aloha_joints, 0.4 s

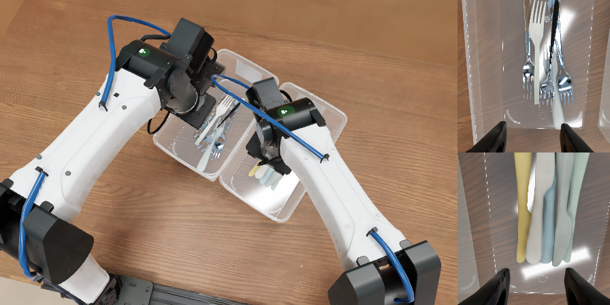R joints 32 116 98 -68 4 52, 356 -53 105, 8 -2 -100, -36 -93 -1, 42. L joints -16 109 101 -67 1 5, 405 127 165, 22 -9 -97, -36 -93 0, 40. Camera 148 2 748, 29 6 -95, 20 -98 0
[-0.284, 1.900, 1.770, -1.166, 0.021, 0.081, 0.43, 0.554, 2.017, 1.708, -1.192, 0.063, 0.914, 0.45]

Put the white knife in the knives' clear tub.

[-0.284, 1.900, 1.770, -1.166, 0.021, 0.081, 0.45, 0.682, 1.877, 1.715, -1.276, 0.215, 1.050, 0.45]
